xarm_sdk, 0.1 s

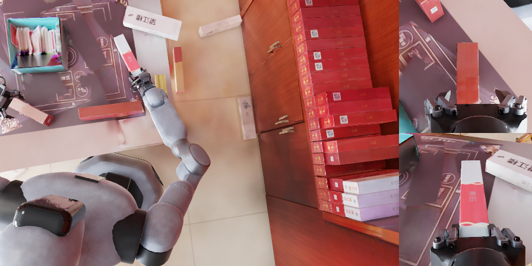R 599 43 63, 53 47 -71, 66 -75 0, 45. L 277 459 125, -4 -22 -97, -98 21 0, 85. Camera 193 -145 1573, 13 -12 -98, 24 -96 15
right.set_servo_cartesian([599.1, 43.1, 62.5, 180.0, -45.0, 41.5])
right.set_gripper_position(422)
left.set_servo_cartesian([277.1, 459.2, 125.0, -179.8, -13.2, -102.0])
left.set_gripper_position(801)

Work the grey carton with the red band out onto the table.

right.set_gripper_position(352)
left.set_servo_cartesian([276.8, 459.4, 125.0, -179.8, -13.2, -102.0])
left.set_gripper_position(794)
